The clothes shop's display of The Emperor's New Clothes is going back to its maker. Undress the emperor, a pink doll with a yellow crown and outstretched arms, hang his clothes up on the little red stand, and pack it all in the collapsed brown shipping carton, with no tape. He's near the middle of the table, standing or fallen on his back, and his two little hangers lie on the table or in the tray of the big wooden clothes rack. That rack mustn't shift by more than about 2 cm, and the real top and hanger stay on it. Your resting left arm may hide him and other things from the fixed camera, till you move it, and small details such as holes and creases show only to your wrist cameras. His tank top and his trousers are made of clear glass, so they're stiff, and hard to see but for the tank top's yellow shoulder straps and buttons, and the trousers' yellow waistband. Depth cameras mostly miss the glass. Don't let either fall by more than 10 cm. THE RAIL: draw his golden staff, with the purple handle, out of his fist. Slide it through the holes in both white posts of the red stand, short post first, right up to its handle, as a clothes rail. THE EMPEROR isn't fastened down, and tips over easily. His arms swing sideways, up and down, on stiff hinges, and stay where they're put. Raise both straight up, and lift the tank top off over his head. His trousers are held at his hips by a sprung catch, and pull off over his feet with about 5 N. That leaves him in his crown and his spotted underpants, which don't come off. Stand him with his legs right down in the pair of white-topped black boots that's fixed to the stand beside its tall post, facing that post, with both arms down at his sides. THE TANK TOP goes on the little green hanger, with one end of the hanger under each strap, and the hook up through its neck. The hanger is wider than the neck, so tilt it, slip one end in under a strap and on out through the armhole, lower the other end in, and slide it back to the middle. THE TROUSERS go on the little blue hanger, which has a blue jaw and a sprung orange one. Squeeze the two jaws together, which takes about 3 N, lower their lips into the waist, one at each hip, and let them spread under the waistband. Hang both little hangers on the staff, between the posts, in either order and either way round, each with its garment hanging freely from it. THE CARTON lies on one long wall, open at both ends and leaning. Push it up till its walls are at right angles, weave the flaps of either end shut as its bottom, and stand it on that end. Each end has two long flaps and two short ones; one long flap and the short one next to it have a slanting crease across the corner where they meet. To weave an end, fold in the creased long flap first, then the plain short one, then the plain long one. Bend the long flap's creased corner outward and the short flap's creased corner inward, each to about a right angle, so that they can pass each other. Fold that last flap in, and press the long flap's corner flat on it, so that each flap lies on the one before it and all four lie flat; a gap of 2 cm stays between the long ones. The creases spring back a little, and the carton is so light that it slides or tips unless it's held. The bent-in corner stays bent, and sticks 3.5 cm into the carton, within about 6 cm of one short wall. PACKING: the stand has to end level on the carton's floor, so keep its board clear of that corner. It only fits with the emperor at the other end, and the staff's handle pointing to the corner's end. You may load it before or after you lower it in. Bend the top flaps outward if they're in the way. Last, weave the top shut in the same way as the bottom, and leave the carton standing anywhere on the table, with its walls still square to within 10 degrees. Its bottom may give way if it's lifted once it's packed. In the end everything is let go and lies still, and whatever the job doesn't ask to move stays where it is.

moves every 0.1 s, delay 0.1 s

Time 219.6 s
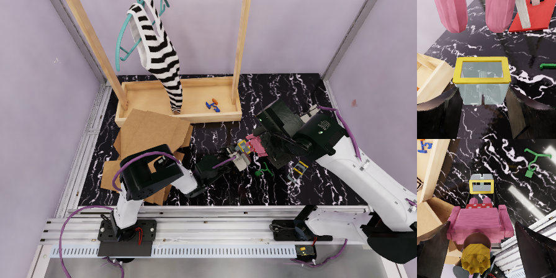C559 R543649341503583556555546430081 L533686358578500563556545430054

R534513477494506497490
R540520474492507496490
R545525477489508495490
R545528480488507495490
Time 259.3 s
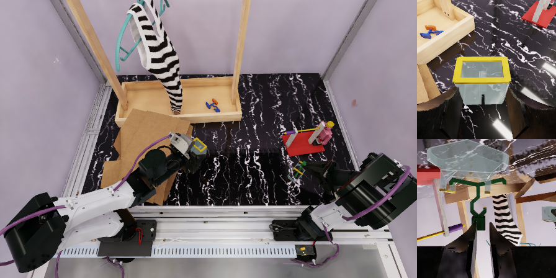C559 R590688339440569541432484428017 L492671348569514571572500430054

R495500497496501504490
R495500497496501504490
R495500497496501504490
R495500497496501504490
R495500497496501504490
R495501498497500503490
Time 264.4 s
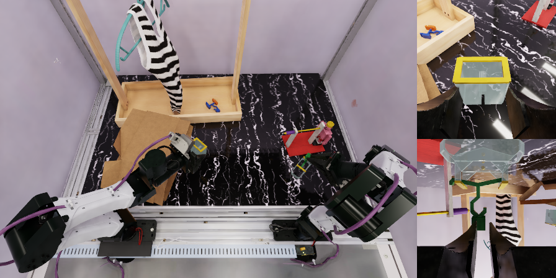C559 R591679343450573547431498428017 L492671348569514571572500430054

R492496495504500503490
R492497496503500503490
R492497496503500503490
R492497496503500503490
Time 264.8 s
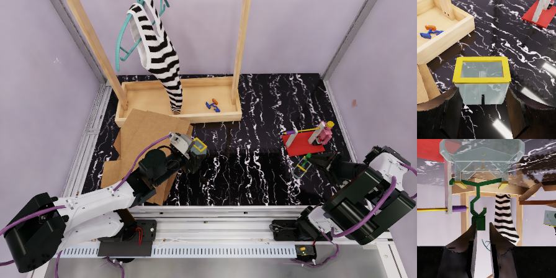C559 R591679342450573548431501427017 L492671348569514571572500430054

R493497497503500503490
R493497497503500503490
R493497497503500503490
R493497497503500503490
R493497497503500503490
R493497497503500503490
R494497497503500503490
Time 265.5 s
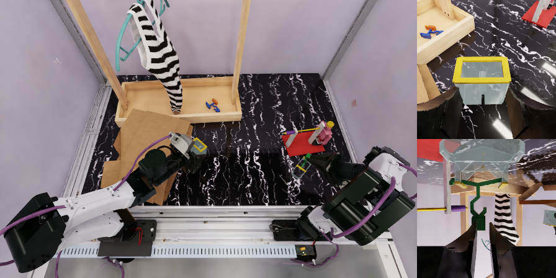C559 R591679342450572548431501428017 L492671348569514571572500430054

R496497498
R498498499
hold
hold
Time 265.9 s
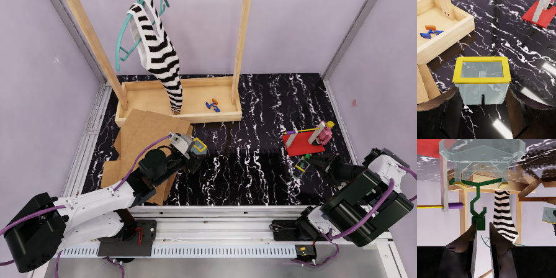C559 R590678342449570550431501428017 L492671348569514571572500430054

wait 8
R501504501498500502490
R502509502496500503490
R503514503493500506490
R504518503492500507490
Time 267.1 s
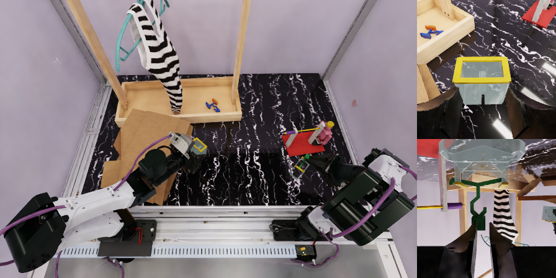C559 R589679341447569549431498428017 L492671348569514571572500430054

R504514504494500504490
R505513504495500502490
R505511505496500501490
R506512504495500501490
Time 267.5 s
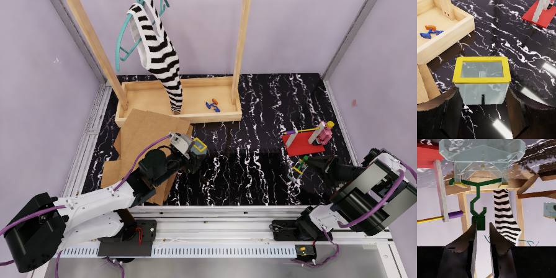C559 R589682341442568545432489428017 L492671348569514571572500430054

R506512504496500501490
R505511504
R505510504
R505510503498500497490
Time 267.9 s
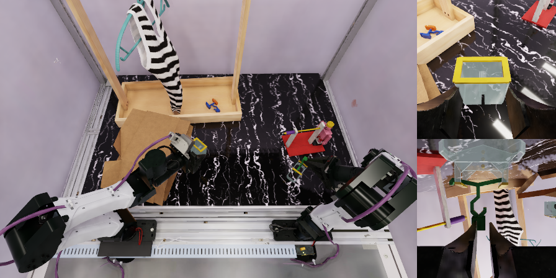C559 R590685342440567543432486428017 L492671348569514571572500430054

R503511502
R502511502
R502511501497500499490
R502509501497500499490
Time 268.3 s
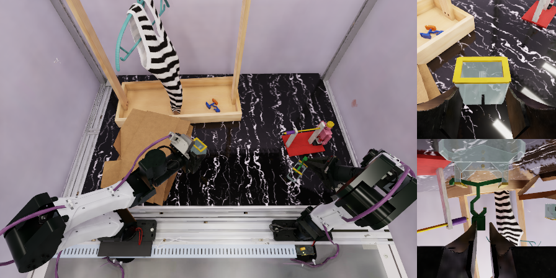C559 R590686342441568544432487428017 L492671348569514571572500430054

R502508501497500499490
R501507501497500499490
R501507501497500499490
R501507501497500499490
R501506501497500499490
R501506501497500499490
R501506501497500499490
R501506501497500499490
R501506501497500499490
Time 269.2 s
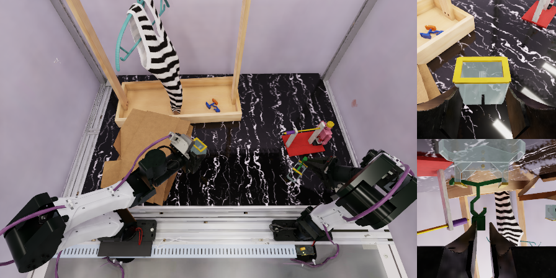C559 R591686342441568544432488428017 L492671348569514571572500430054

R501506500497500500490
R501505500
R501504499
R501502499
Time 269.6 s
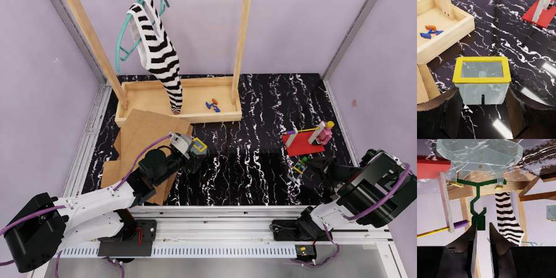C559 R591687343441568543432486428017 L492671348569514571572500430054

R501502499
R501502499
R501502499
R501502499
R501502499
R501502500
hold
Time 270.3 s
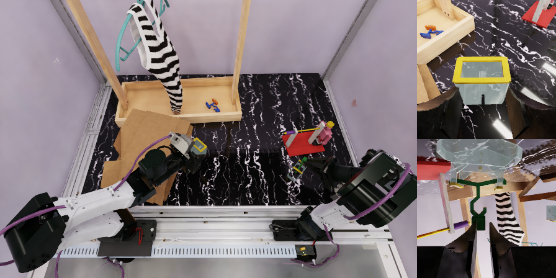C559 R591688343441568543432486428017 L492671348569514571572500430054

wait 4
R500499500
R500498500
R500497500
R500496499
R500495499
R500493499
R500491499
R499490499
R499487499501500499490
R500484500502500497490
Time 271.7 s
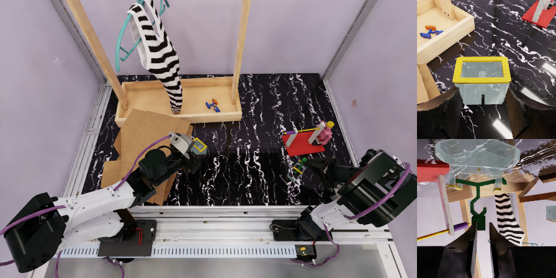C559 R590688342441569542432485429017 L492671348569514571572500430054

R500480499505500495490
R499477499506500494490
R499475498507500493490
R498475498508500493490
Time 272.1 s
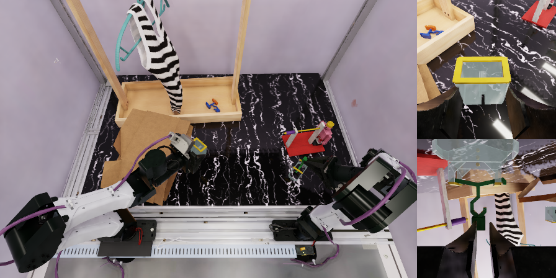C559 R590685342444570544431490428017 L492671348569514571572500430054

R498477498507500494490
R499479498507500495490
R499484499505500497490
R500488499504499499490
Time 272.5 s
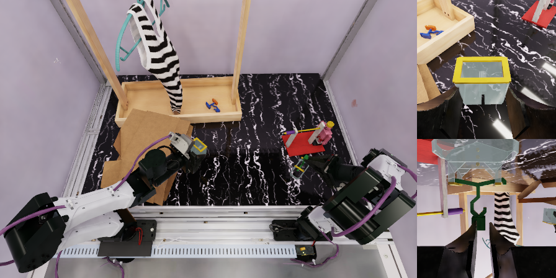C559 R589680341448571547431497428017 L492671348569514571572500430054

R501490500503499499490
R501490501503499499490
R502490501504500499490
R502491501504500499490
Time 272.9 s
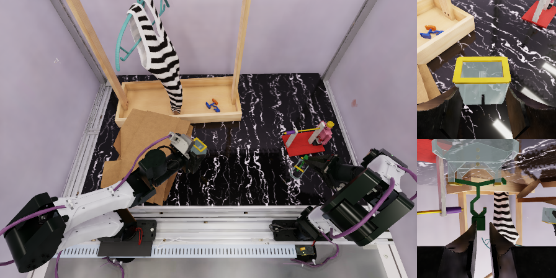C559 R589680341448571547431497428017 L492671348569514571572500430054

R502491501504500499490
R502491501504500499490
R502491501504500499490
R502491501504500499490
R502491502504499499490
R501491502503499499490
R501493502
R500496502
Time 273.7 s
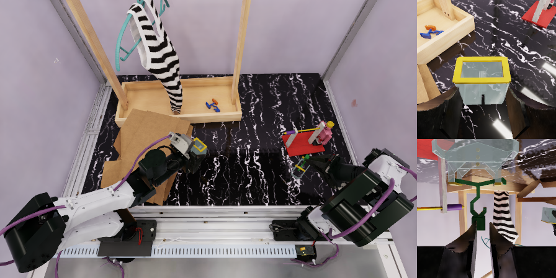C559 R589678341449571548431499427017 L492671348569514571572500430054

R499496502
R500497502
R500497502
R500497502
R500497502
R500497502
R500497502
R500497501
R500498501
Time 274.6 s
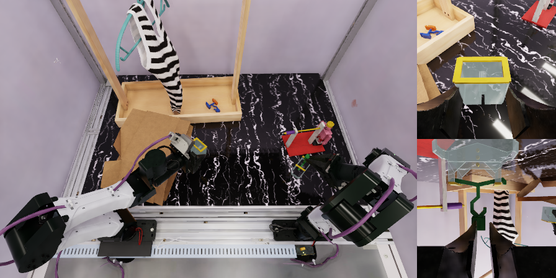C559 R589678341448570549431500427017 L492671348569514571572500430054

hold
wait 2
R498499497501498498490
R496498494501496497490
R493496487501490493490
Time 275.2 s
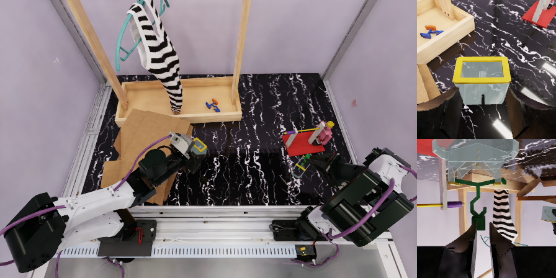C559 R589677341448570549432501427017 L492671348569514571572500430054

R490495481501485490490
R489496475501481486490
R488499471500478484490
R488502470499476484490
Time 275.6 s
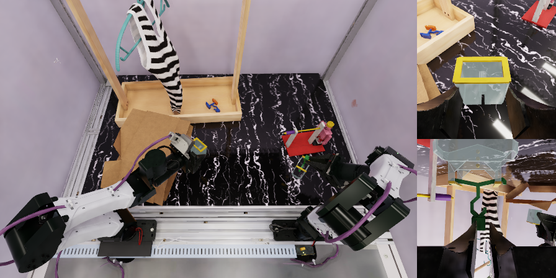C559 R587675338449572547439509421017 L492671348569514571572500430054

R489504471498475484490
R491506471498475484490
R491506471498474484490
R493506472499473483490
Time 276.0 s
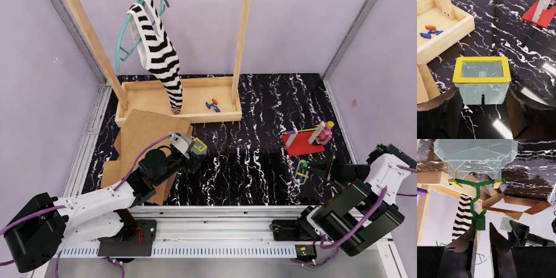C559 R584673331451579538461519410017 L492671348569514571572500430054

R495506473499473483490
R497507474498473484490
R499508474498473484490
R501508475498473485490
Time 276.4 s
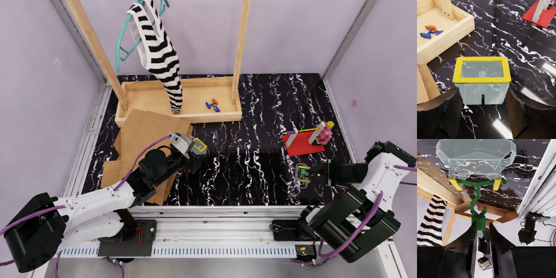C559 R582673325455584529487526404017 L492671348569514571572500430054

R502508475498473484490
R504507476498473484490
R505507477498472484490
R507506478498472485490
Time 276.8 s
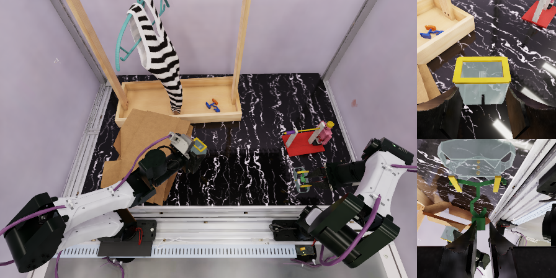C559 R581674320460589520514527405017 L492671348569514571572500430054

R508507479498472485490
R510506480498473485490
R512506481498473485490
R513505483498473485490
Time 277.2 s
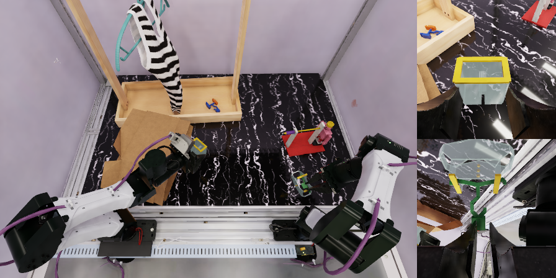C559 R581675316466593512541526412017 L492671348569514571572500430054

R515506484498472485490
R515505485498472485490
R517505486498472485490
R518504488498472485490
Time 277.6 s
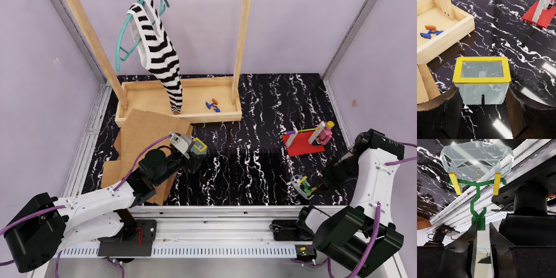C559 R583675312474596505564521426017 L492671348569514571572500430054

R519503490497473485490
R520503492497473485490
R521502493497473485490
R522502495497473485490
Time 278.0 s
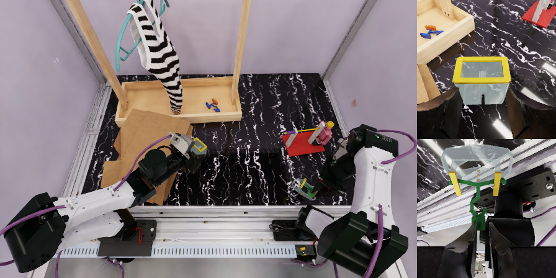C559 R585675310483599500583514445017 L492671348569514571572500430054

R523502497497472485490
R524501499497472485490
R524501501497473485490
R525501504497473485490
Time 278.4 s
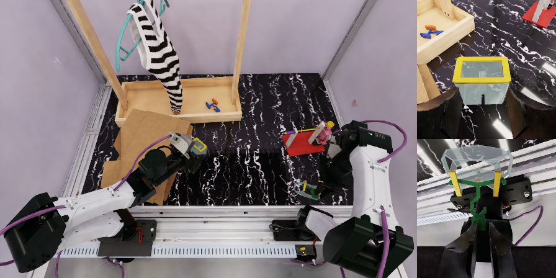C559 R587675309491599496594507466017 L492671348569514571572500430054

R525501506497473485490
R526500509497473484490
R527500511497473484490
R527499514497473484490
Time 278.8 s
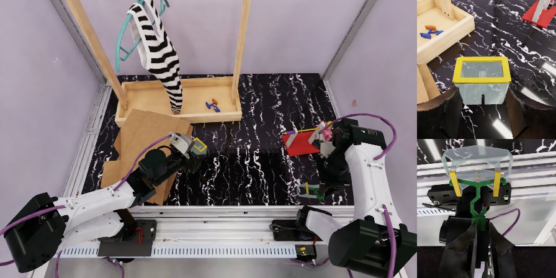C559 R591675309502600492600498494017 L492671348569514571572500430054

R527498516497473484490
R526497519498472484490
R526497521498472483490
R525496522498473483490
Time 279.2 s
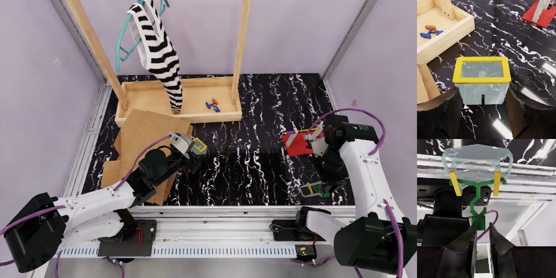C559 R595675311512599491597490521017 L492671348569514571572500430054

R525496524497473483490
R524495525497473483490
R523495527497473483490
R522494529497473483490
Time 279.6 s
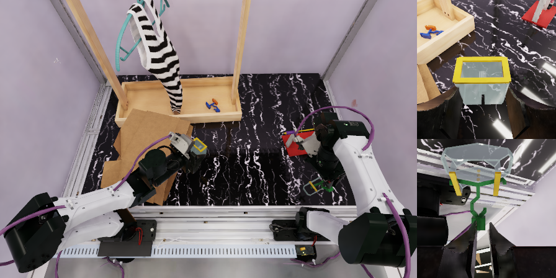C559 R598674315523597491587483546017 L492671348569514571572500430054

R522493530497473482490
R521492532497474482490
R520492533497474482490
R518491535497474482490
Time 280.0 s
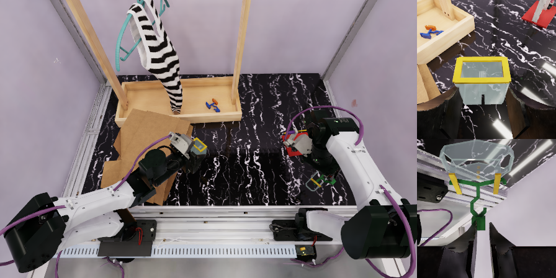C559 R601674321534594494571479567017 L492671348569514571572500430054

R517491536497473481490
R516490538497473481490
R515490539496474481490
R513489540496474480490
